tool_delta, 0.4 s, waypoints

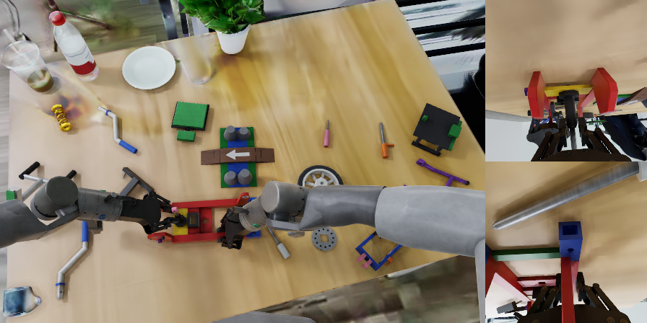R -48 861 219, -50 87 -4, 7 0 -100, 16. L -154 818 253, 71 70 10, -13 -1 99, 16. Camera 878, 0 90 43, 100 0 0

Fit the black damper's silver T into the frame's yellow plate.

R500500500500500500484 L498499501500500500516
